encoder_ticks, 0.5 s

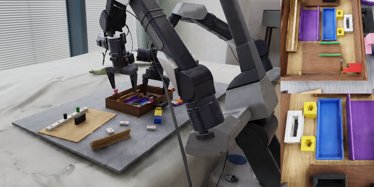R joints 38 131 -94 27 -5 -55, 342 -40 44, -1 21 -98, 100 -3 -1, 94. L joints -24 109 -81 35 -2 70, 347 167 129, -2 -21 -98, -100 1 2, 94. Camera -256 941 436, 54 -78 -32, -82 -57 0
2483,3533,983,2351,1991,1424,94,1780,3286,1127,2441,2029,2840,94

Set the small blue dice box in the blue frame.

2507,3486,895,2498,1982,1449,95,1780,3286,1127,2441,2029,2840,95
